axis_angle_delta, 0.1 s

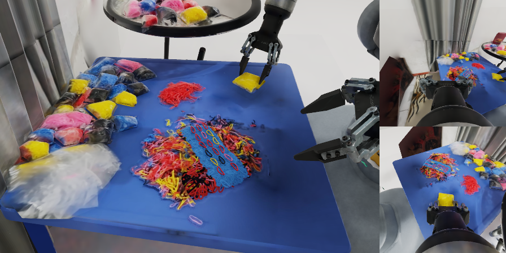R 306 -113 50, 30 40 -86, 82 -57 2, 58. L 296 339 248, 79 -18 -59, -26 -97 -4, 103. Camera 420 707 558, 4 -77 -64, -100 -6 1

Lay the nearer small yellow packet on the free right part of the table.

right position: -6.2 0.0 -0.4; rotation: 0.13 0.23 0.96 4.2; gripper: 1.8
